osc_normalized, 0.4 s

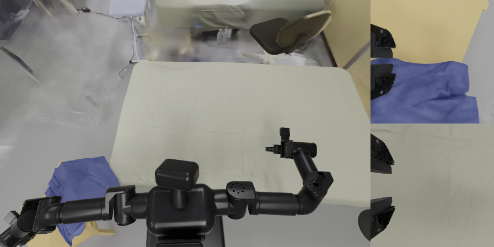R 355 -603 175, 34 -4 -94, -12 -99 0, 37. L -4 811 147, 36 12 -92, 73 -65 20, 9. Camera -88 -34 1448, 46 0 -89, -3 -100 -2

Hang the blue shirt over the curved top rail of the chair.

[0.000, 0.000, 0.000, 0.000, 0.000, 0.000, 0.07, 0.107, -0.156, -0.271, -0.188, -0.082, -0.023, 1.00]
